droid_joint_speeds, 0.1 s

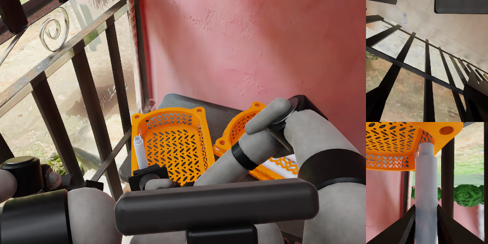R joints -73 6 -117 -97 -84 35 -62, 410 114 181, 83 22 -52, -26 96 -2, 22. L joints -70 94 -89 -132 -3 28 -55, 267 302 224, -1 0 -100, -100 -1 1, 88. Camera -153 41 948, 70 -5 -72, -8 -100 -1

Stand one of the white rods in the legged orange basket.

[0.10, 0.01, 0.06, 0.07, -0.05, -0.05, 0.01, 1.00, 0.00, 0.00, 0.00, 0.00, 0.00, 0.00, 0.00, 0.02]
